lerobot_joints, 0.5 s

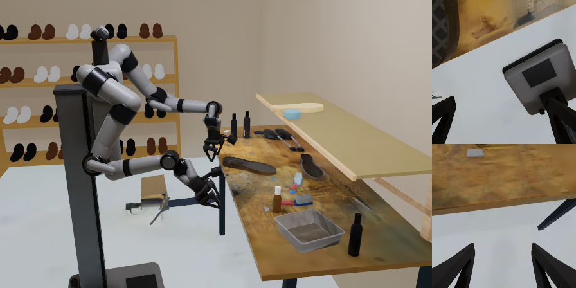R joints 37 13 28 -138 15 55 -5, 410 -371 63, 70 -20 -68, -27 -96 1, 57. L joints -30 5 -33 -74 45 89 19, 509 55 77, 1 0 -100, -53 -85 0, 89. Torso joints 683. Base. Camera 34 -1728 812, 25 91 -34, 97 -26 0
{"right_j1.pos": 37.1, "right_j2.pos": 13.3, "right_j3.pos": 28.2, "right_j4.pos": -138.4, "right_j5.pos": 15.4, "right_j6.pos": 55.4, "right_j7.pos": -5.1, "right_grip.pos": 63, "left_j1.pos": -30.1, "left_j2.pos": 5.0, "left_j3.pos": -33.0, "left_j4.pos": -73.9, "left_j5.pos": 45.3, "left_j6.pos": 89.2, "left_j7.pos": 19.4, "left_grip.pos": 99, "t1.pos": 683.4, "forward.pos": 0.0, "left.pos": 0.0, "turn_left.pos": 0.0}

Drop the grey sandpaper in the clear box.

{"right_j1.pos": 37.1, "right_j2.pos": 13.3, "right_j3.pos": 28.2, "right_j4.pos": -138.4, "right_j5.pos": 15.4, "right_j6.pos": 55.4, "right_j7.pos": -5.1, "right_grip.pos": 65, "left_j1.pos": -30.1, "left_j2.pos": 5.0, "left_j3.pos": -33.0, "left_j4.pos": -73.9, "left_j5.pos": 45.3, "left_j6.pos": 89.2, "left_j7.pos": 19.4, "left_grip.pos": 99, "t1.pos": 683.4, "forward.pos": 24.4, "left.pos": -3.1, "turn_left.pos": 0.5}
